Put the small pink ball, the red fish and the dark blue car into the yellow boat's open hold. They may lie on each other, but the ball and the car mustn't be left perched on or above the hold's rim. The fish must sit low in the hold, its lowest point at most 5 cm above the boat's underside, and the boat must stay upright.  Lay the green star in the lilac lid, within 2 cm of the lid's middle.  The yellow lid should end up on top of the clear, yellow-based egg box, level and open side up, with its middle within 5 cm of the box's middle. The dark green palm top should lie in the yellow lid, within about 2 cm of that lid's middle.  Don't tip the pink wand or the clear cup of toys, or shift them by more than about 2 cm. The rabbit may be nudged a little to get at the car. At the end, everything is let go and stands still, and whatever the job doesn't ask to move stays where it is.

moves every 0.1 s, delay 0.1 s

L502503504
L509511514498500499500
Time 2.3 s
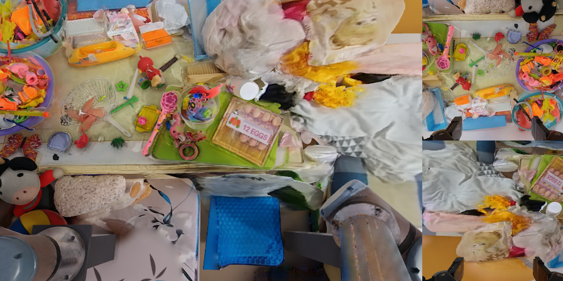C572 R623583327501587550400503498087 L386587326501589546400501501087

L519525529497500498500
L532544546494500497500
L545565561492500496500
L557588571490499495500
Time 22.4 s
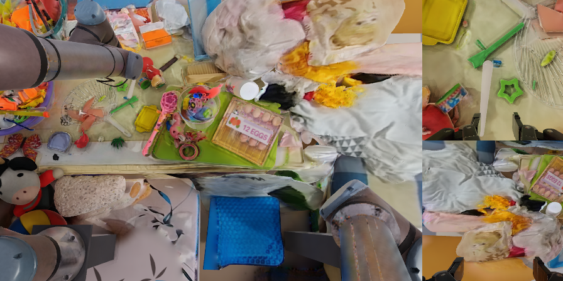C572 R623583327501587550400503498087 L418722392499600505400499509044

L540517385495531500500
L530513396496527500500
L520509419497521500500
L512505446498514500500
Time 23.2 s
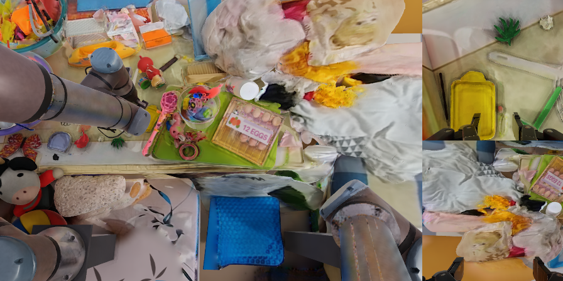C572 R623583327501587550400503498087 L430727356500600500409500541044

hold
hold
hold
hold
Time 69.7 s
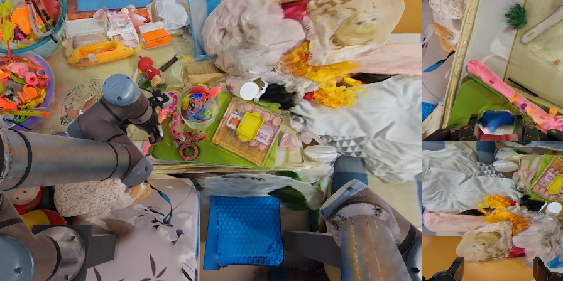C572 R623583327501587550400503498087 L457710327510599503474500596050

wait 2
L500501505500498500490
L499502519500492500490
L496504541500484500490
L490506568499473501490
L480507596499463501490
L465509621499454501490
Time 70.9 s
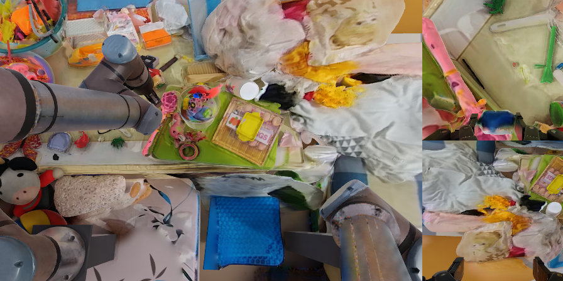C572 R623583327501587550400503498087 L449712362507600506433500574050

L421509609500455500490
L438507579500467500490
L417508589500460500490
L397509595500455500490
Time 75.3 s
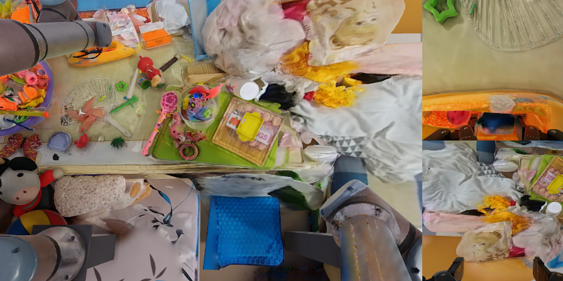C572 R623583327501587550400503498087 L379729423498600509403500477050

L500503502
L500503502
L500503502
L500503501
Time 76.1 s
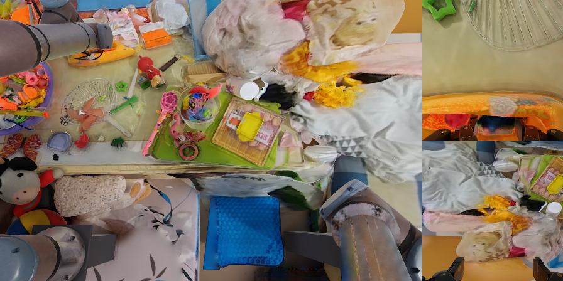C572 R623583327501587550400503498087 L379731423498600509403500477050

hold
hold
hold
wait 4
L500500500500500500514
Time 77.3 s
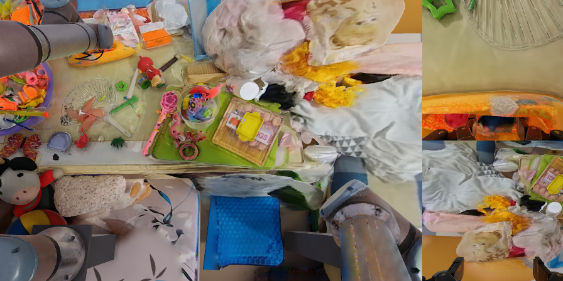C572 R623583327501587550400503498087 L379731423498600510403500477061

hold
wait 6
L500475500
L500451500
L501439489
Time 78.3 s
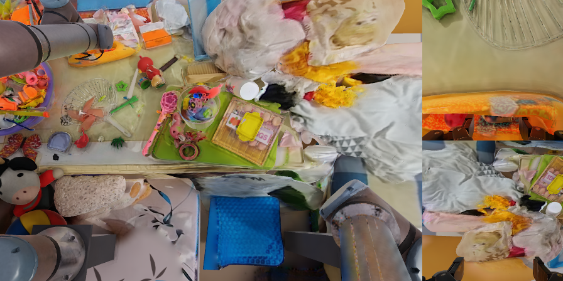C572 R623583327501587550400503498087 L379730423498600510403500477060

L502434479
L502451479
L502467483
L501481489
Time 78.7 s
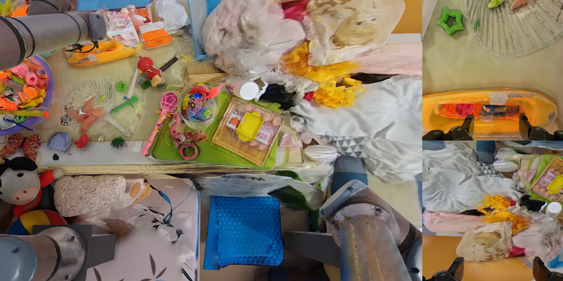C572 R623583327501587550400503498087 L379716420498600510403500477060

L501490494
L500495498
hold
L500501502
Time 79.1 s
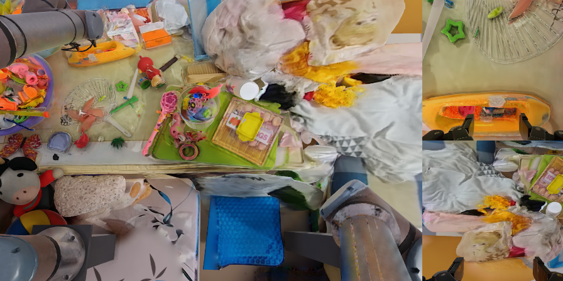C572 R623583327501587550400503498087 L379712418498600510403500477060

L500503502
L500503502
L500503502
L500504501
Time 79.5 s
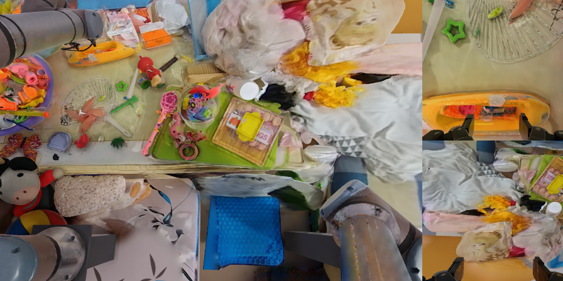C572 R623583327501587550400503498087 L379712418498599510403500477060

L500503500
hold
hold
hold
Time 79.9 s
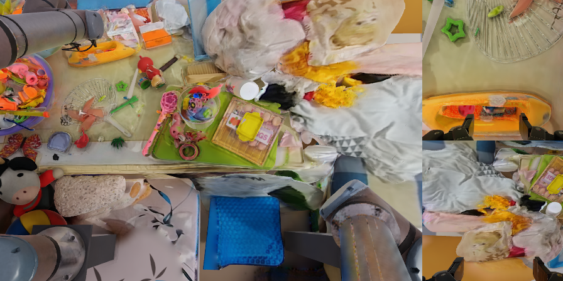C572 R623583327501587550400503498087 L379713418498600510403500477060

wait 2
L503504489497502501500
L510517460489510504500
L519532418477521507500
L524542370464533509500
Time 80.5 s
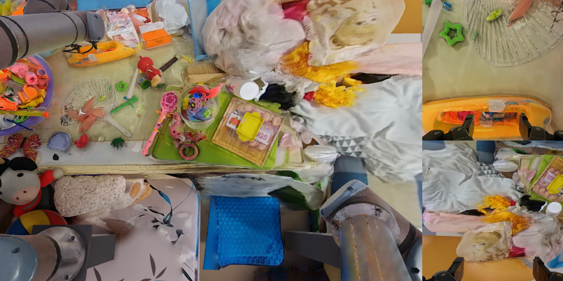C572 R623583327501587550400503498087 L380715415497600506402498480060

L520535385468529508500
L517533356461536508500
L510521391470527506500
L505515367463533505500
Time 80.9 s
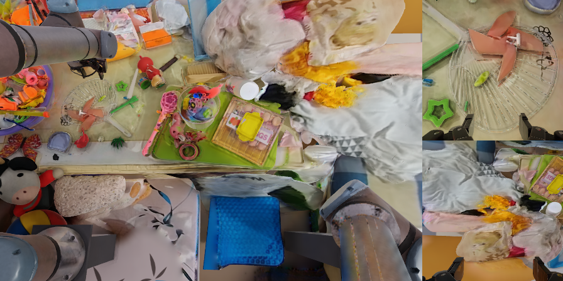C572 R623583327501587550400503498087 L386724386489597480401490507060

L498506355459535505500
L496502382466529504500
L492495384466528503500
L491492409473522502500
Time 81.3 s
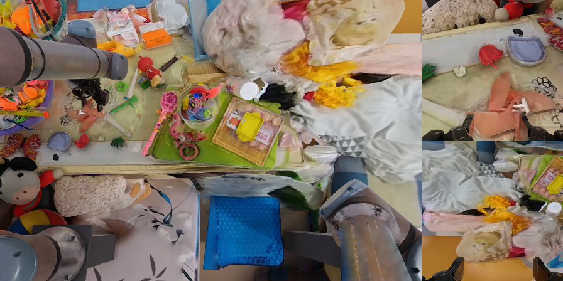C572 R623583327501587550400503498087 L386727351475585454408493538060

L493492436481515501500
L495494460488510501500
L497496479493505500500
L499497490497503500500
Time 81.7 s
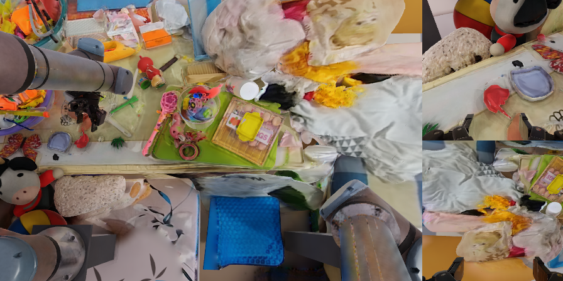C572 R623583327501587550400503498087 L385726337468578445413499549060

L500498496
L500498499
hold
hold
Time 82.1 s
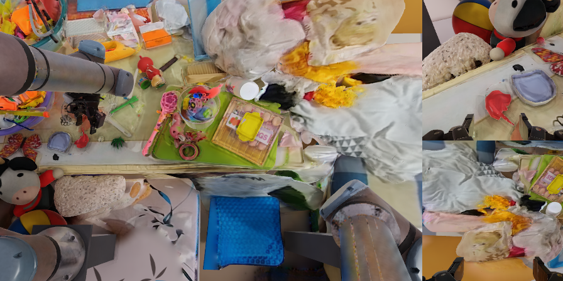C572 R623583327501587550400503498087 L385725335467576445414500551060

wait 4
L498504499
L496507497
L494509495
L492512492
L491513491
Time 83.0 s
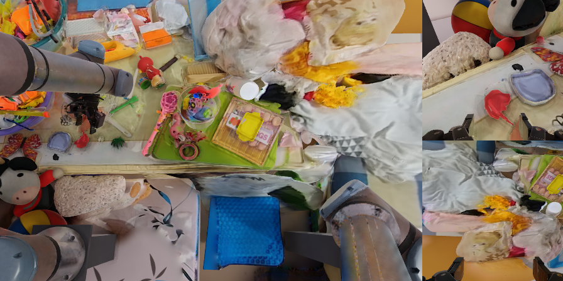C572 R623583327501587550400503498087 L384726335467577445414500551060

L491513491
L492512492
L493511492
L494511492
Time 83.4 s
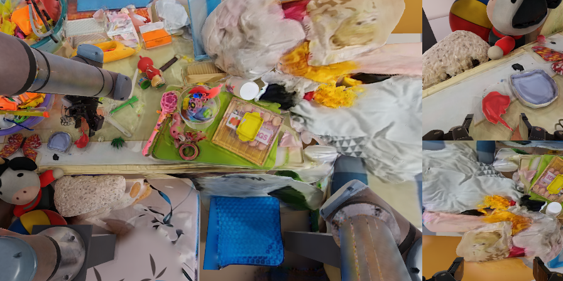C572 R623583327501587550400503498087 L382729333467577445414500551060

L495510492
L495510492
L496509493
L496509493
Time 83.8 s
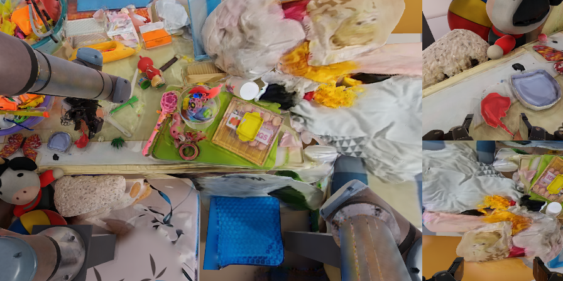C572 R623583327501587550400503498087 L381731332467577445414500551060

L496508494
L497507494
L497507494
L497506494
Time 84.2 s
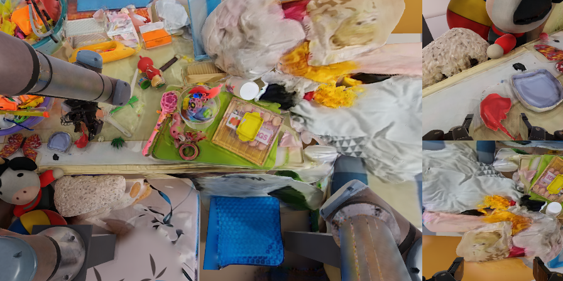C572 R623583327501587550400503498087 L380732331467577445414500551060

L497506495
L497505495
L498505496
L498505496
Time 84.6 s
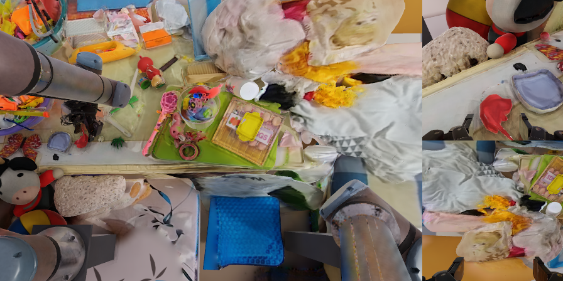C572 R623583327501587550400503498087 L380733330467577445414500551060

L498505496
L498505496
L498505496
L498504496
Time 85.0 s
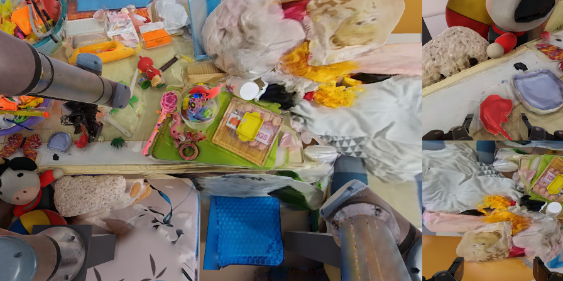C572 R623583327501587550400503498087 L380734329467577445414500551060

L497504495
L497504495
L498504496
L498504496
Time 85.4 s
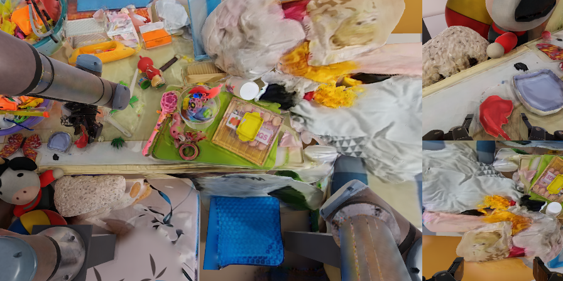C572 R623583327501587550400503498087 L379735329467577445414500551060

L499503497
L499502497
L499502498
L499502498
L499502498
hold
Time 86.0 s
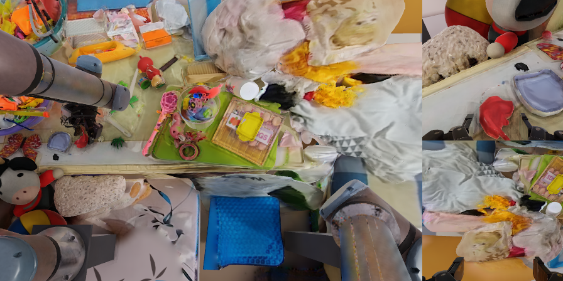C572 R623583327501587550400503498087 L379735328467577445414500551060

hold
hold
hold
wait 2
L500499501500500500460
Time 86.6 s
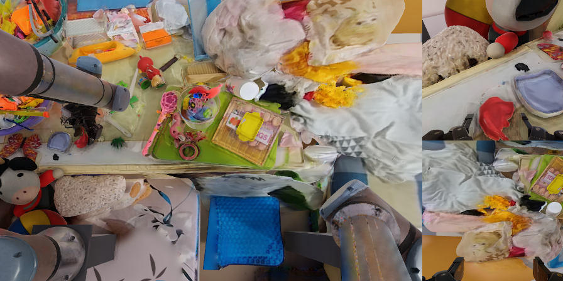C572 R623583327501587550400503498087 L379736328467577445414500551060

L500499501500500500460
L500499501500500500460
hold
L501499501500500500460
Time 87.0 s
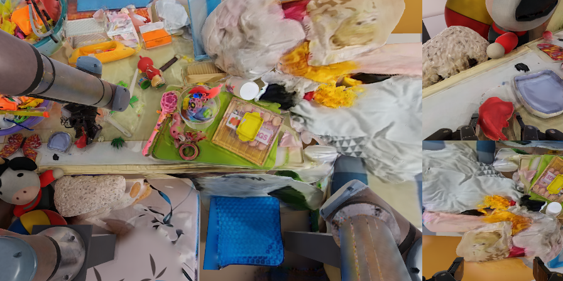C572 R623583327501587550400503498087 L379736328467576445414500551047

L500500501500500500460
L500500500500500500460
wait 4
L507484512
L514467523
L521452535
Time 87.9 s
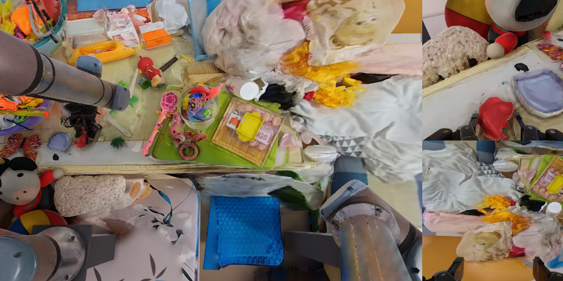C572 R623583327501587550400503498087 L379734329467576444414500551047

L527441542
L522452534
L516466524
L509480513
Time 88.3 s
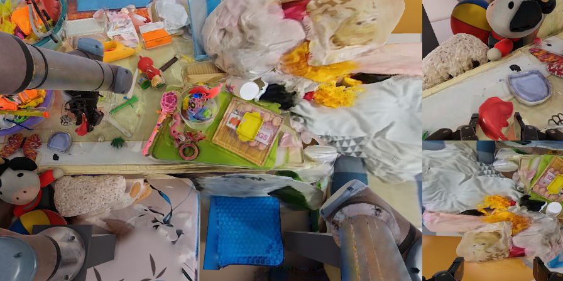C572 R623583327501587550400503498087 L385722338467576445414500551047

L505490507
L503495503
L502497502
L501499501
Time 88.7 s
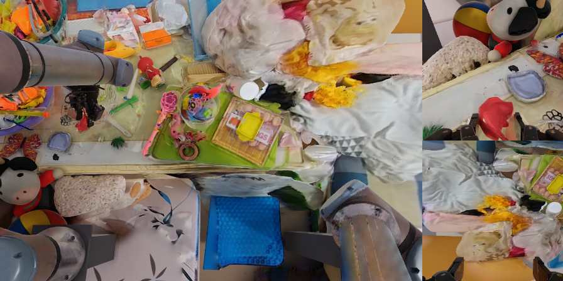C572 R623583327501587550400503498087 L386720340467576445414500551047

hold
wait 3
L500502504502499500490
L501506516507497500490
L503510535514493499490
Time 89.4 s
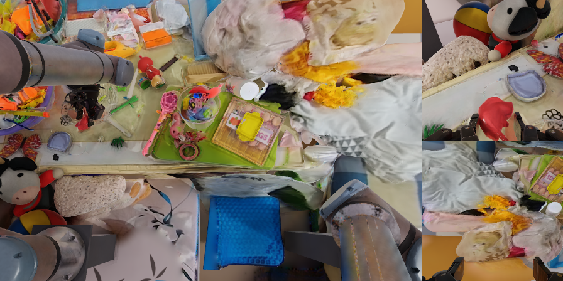C572 R623583327501587550400503498087 L386720340467577445414500551047

L504514558523488499490
L505515581532483498490
L504513602539479497490
L502506620546475495490
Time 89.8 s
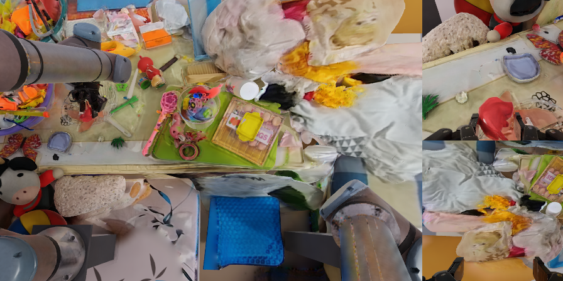C572 R623583327501587550400503498087 L387723355473587459409491541047

L498496632550472494490
L497493604539478495490
L493483606540477493490
L489473606540476492490
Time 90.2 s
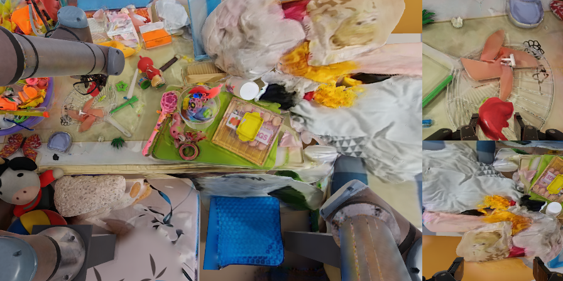C572 R623583327501587550400503498087 L387723381481597487403484519047

L485464609542475490490
L482456607543474489490
L480453596540476489490
L481456579534480491490
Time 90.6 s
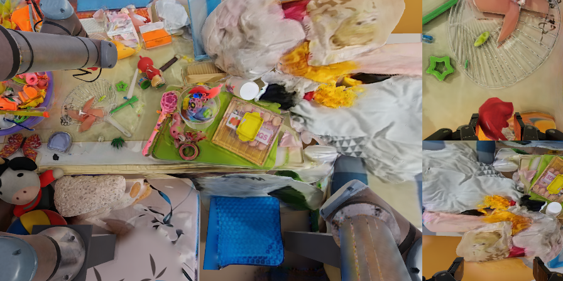C572 R623583327501587550400503498087 L384714410489597522401490491047

L484465557525485493490
L489476536516491495490
L493486521509495497490
L496494510504497499490
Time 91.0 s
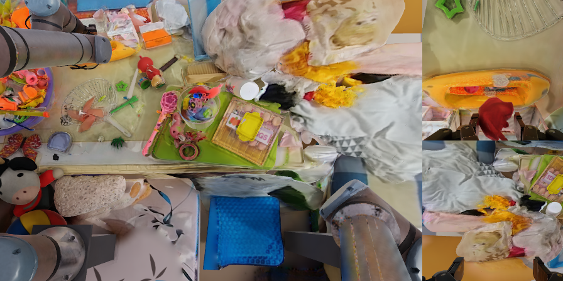C572 R623583327501587550400503498087 L380705423490591539402499478047

L498498505
L498500502
L498501501
L499502500
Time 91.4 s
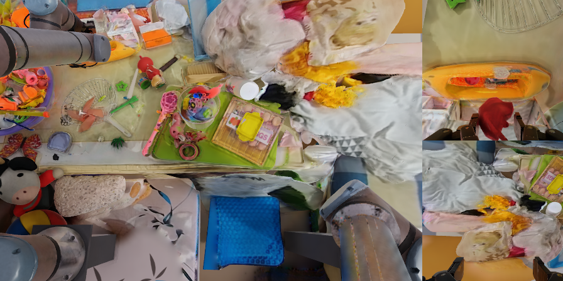C572 R623583327501587550400503498087 L380704424490591541403500477047

L499502499
L499502499
hold
hold
hold
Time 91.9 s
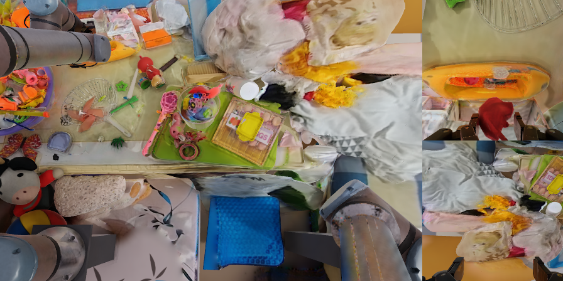C572 R623583327501587550400503498087 L379705424490591540403499477047

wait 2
L501503500
L501507500
L501511500
L501514500
L501515500
L501516500
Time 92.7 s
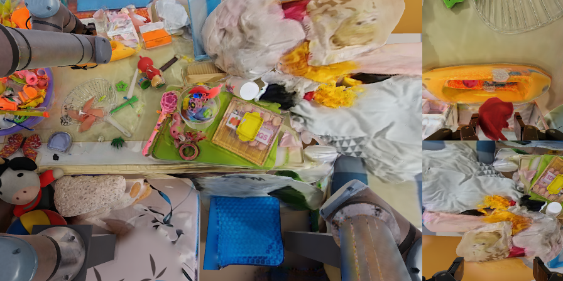C572 R623583327501587550400503498087 L379708424490591540403499477047

L501516501
L501516501
L501516501
L501516501
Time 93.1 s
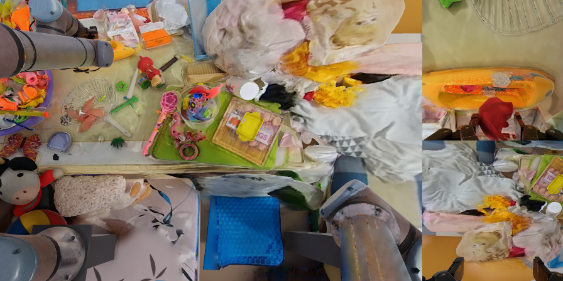C572 R623583327501587550400503498087 L379712424490591540403499477047

L501512501
L501512501
L501512501
L501512501
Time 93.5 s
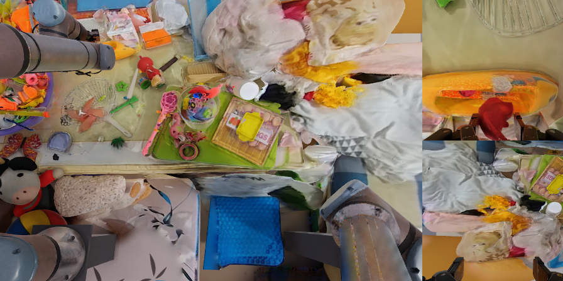C572 R623583327501587550400503498087 L379715424490591540403499477047

L501512501
L501512501
L501511501
L501510501
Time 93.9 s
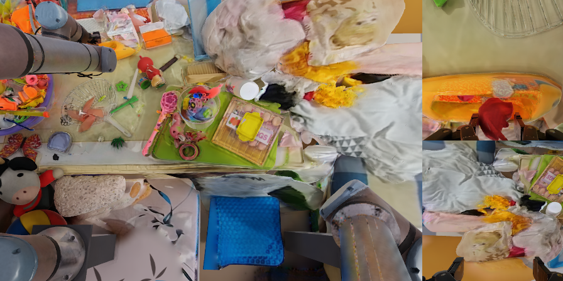C572 R623583327501587550400503498087 L379718424490591540403499477047

L501509502
L501508502
L501507502
L501506501
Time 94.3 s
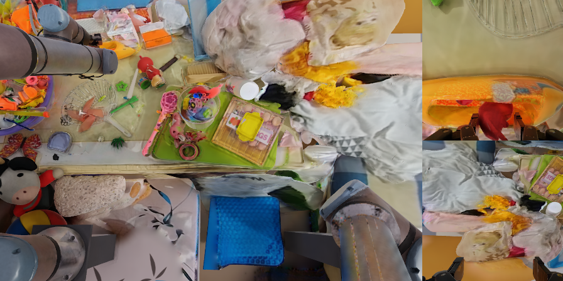C572 R623583327501587550400503498087 L379720424490591540403499477047

L500506501
L500505501
L500505501
L501504501
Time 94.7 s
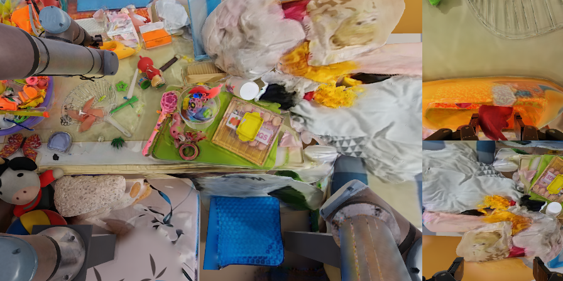C572 R623583327501587550400503498087 L379722424490591540403499477047

L501504501
L501504501
L501503501
L501503501
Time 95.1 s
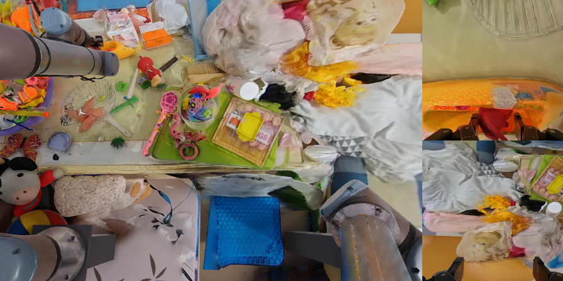C572 R623583327501587550400503498087 L379723424490591540403499477047

L501503501
L501503501
L500504501
L500504501
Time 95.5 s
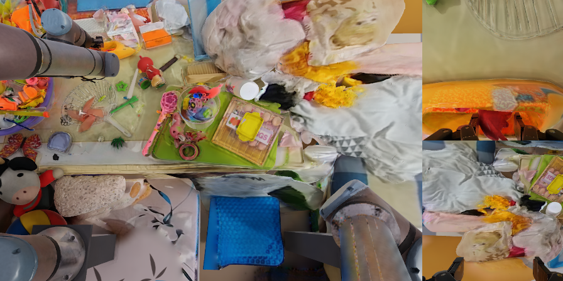C572 R623583327501587550400503498087 L379724424490591540403499477047

L501503501
L501502501
hold
hold
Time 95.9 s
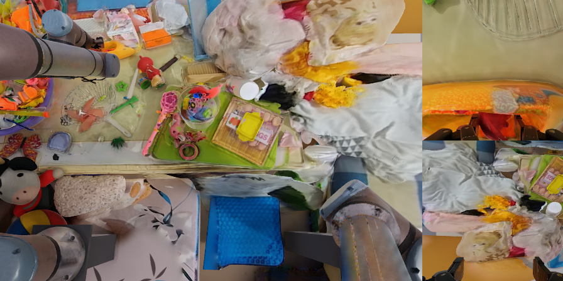C572 R623583327501587550400503498087 L379725424490591540403499477047

hold
hold
L500499501501500499514
L500499501501500500511
L500500500500500500511
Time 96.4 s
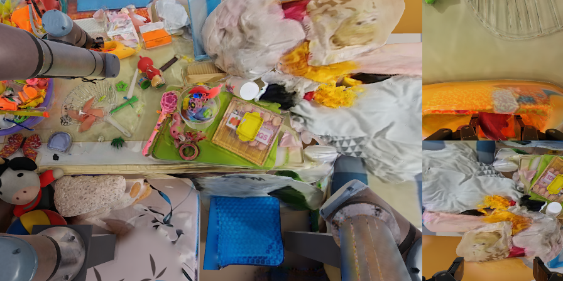C572 R623583327501587550400503498087 L380725424490591541403500477047

L500500500500500500511
L500501499500500500507
hold
hold
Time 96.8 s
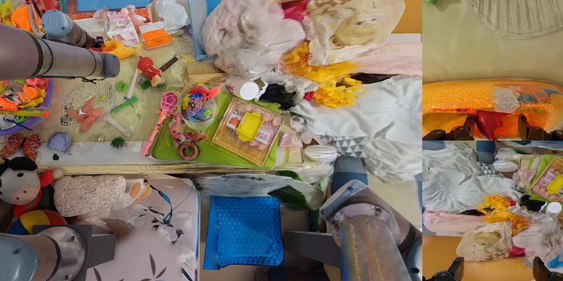C572 R623583327501587550400503498087 L380725424490591541403500477058

hold
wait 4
L500475500
L500450500
L500451501
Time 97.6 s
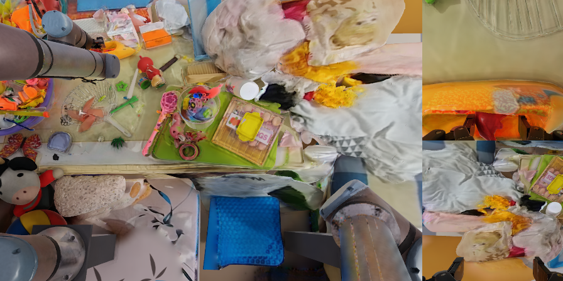C572 R623583327501587550400503498087 L380723424490591541403500477058

L500458501
L500474501
L500486500
L500492501
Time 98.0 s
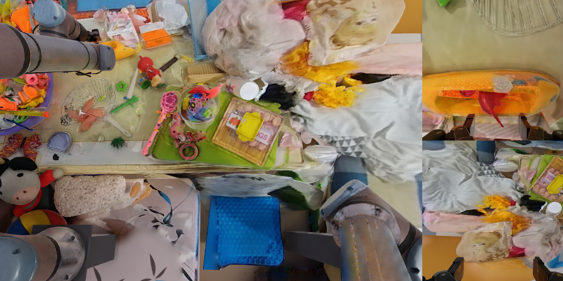C572 R623583327501587550400503498087 L380714424490591541403500477058

L500495501
L500496501
L500498500
hold
